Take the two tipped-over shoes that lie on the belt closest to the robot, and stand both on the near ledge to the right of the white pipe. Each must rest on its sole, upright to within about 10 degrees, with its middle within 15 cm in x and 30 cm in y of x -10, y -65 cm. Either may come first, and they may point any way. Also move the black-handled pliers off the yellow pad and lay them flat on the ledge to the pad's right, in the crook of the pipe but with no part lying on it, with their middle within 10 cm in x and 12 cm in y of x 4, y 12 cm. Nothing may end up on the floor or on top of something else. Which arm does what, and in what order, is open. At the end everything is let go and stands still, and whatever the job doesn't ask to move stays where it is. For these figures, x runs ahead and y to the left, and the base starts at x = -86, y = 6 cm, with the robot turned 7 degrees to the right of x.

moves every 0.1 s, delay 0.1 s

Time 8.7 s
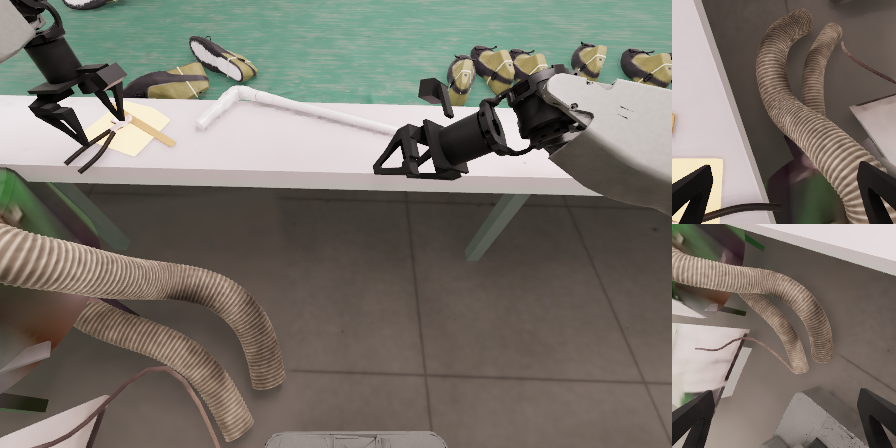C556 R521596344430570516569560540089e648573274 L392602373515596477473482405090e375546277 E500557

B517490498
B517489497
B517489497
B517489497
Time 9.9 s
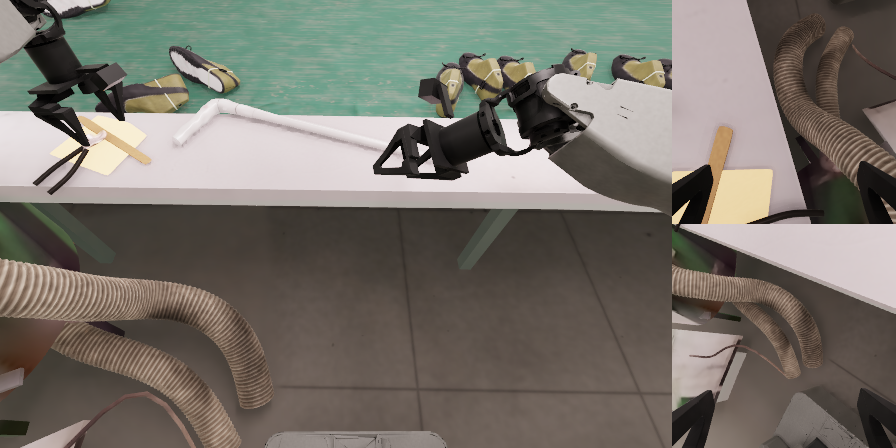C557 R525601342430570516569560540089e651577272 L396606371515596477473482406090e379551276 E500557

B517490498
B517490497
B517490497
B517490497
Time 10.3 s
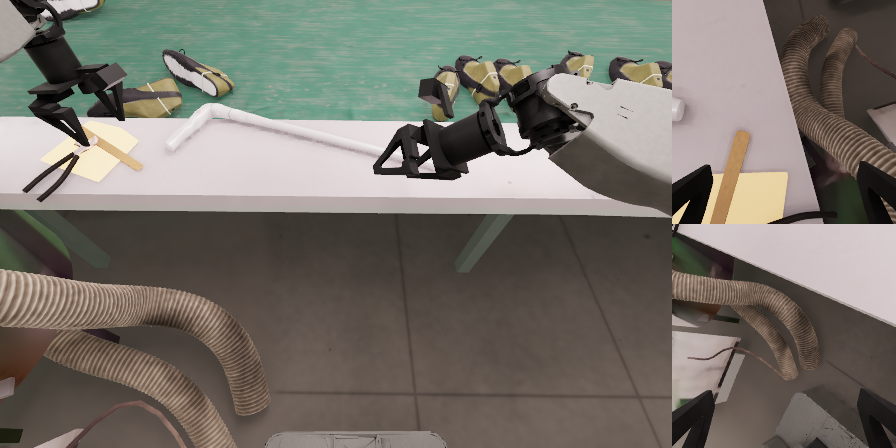C556 R523600344430570517570560540089e649577273 L394606374515596477472482406090e377551279 E500557

B517490498
B517489498
B517489498
B518492498
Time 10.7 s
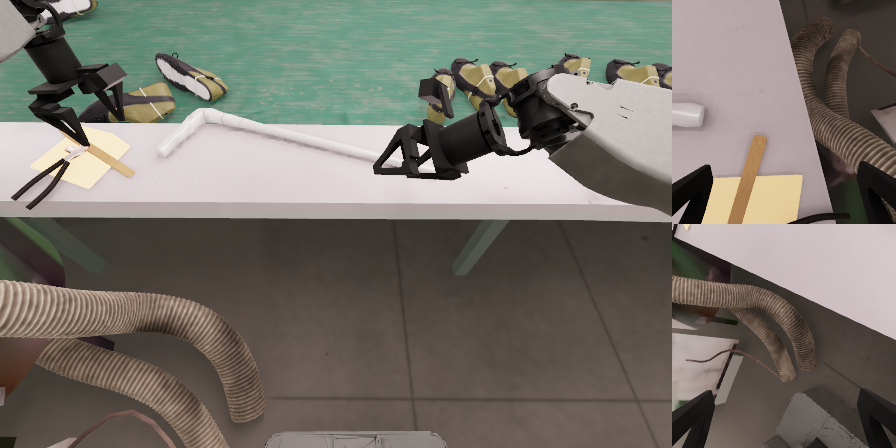C556 R519599343430570516569560540089e645576273 L389605372515596477473482405090e373550276 E500557

B518495499
B519497499
B519498499
B519499500
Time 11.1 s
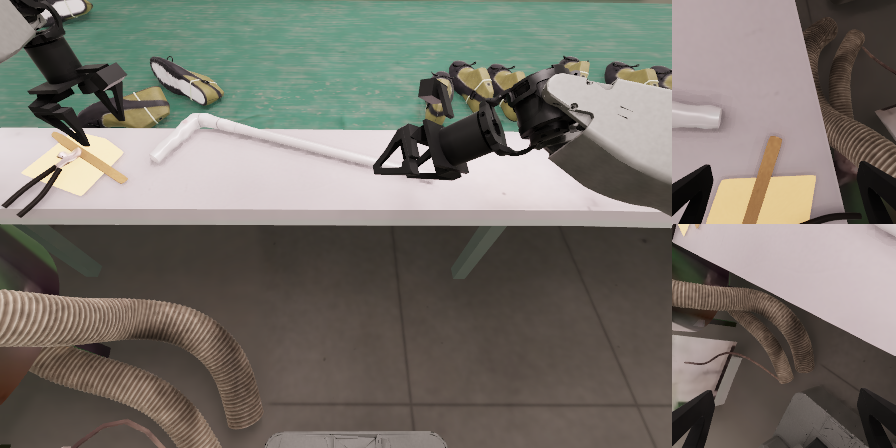C556 R522598342430570517570560540089e648574271 L393603372515596477472482406090e376548277 E500557

B520499500
B520499500
B520499500
B520499500
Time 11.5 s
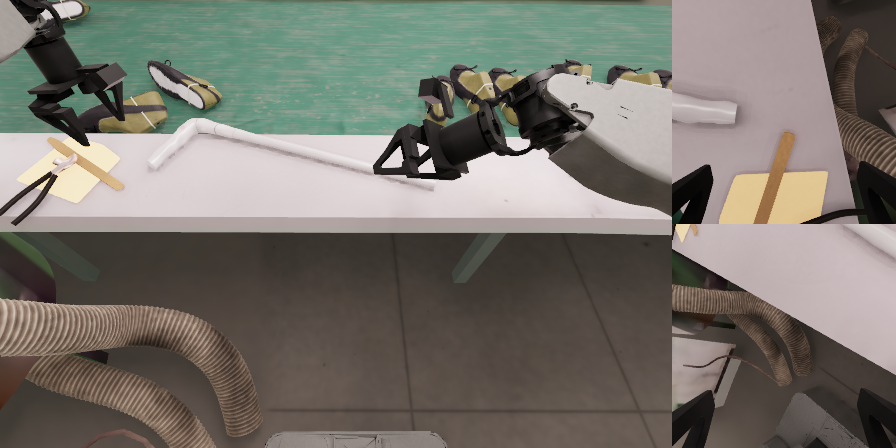C556 R524601344430570516569560541089e651578275 L394607372515596477473482405090e378552276 E500557

B519499500
B519499500
B519499500
B519499500
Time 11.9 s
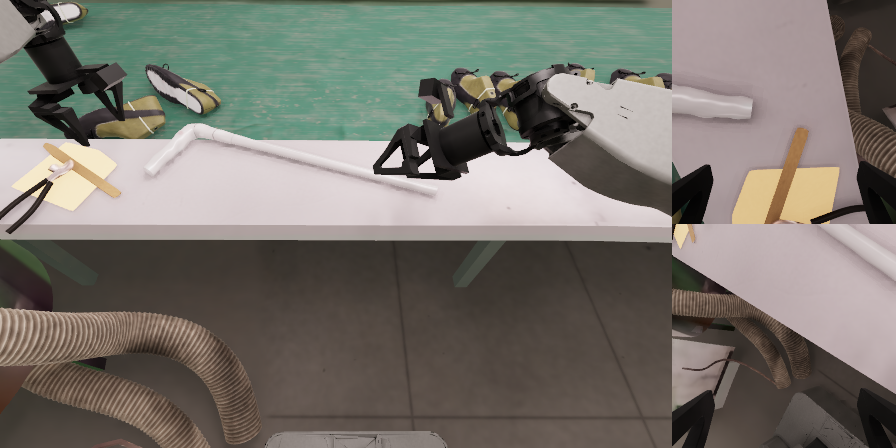C557 R524601343430570516569560540089e650578273 L394607372515596477473482405090e378552276 E500557

B520499500
B520499500
B520499500
B520499500
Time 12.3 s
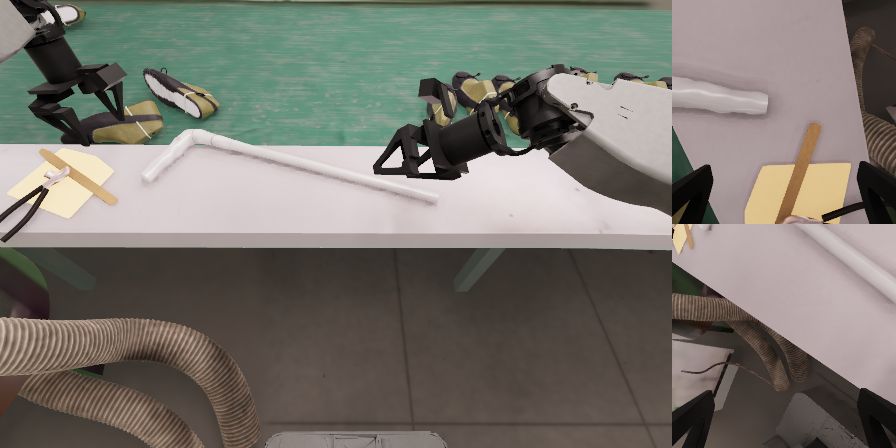C557 R523602342430570516569560541089e650579273 L394608371515596477473482405090e378553275 E500557

B519499500
B519499500
B519499500
B519499500
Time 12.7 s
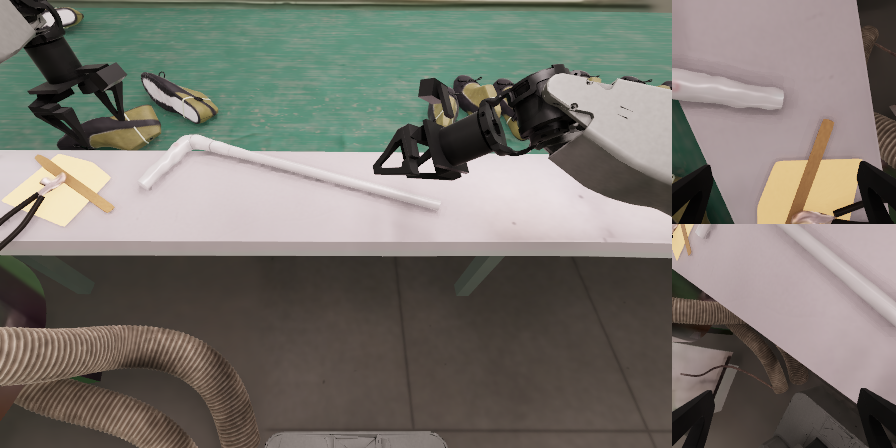C556 R526600347430570516569560540089e653577277 L397606376515596477473482405090e381551280 E500557

B519499500
B520499500
B520499500
B520499500
